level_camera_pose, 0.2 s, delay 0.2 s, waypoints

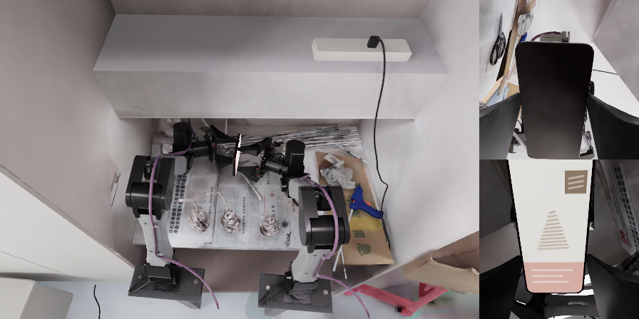R 11 800 498, -87 17 47, -3 92 -40, 76. L -8 821 546, 95 16 28, 3 -91 42, 76. Camera 977, 1 85 53, 100 -1 0
R503700374413517547497592460076 L498705386595516528503409542076

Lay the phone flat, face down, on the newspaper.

R502700374413517546497592460087 L498705386594517529503409542035
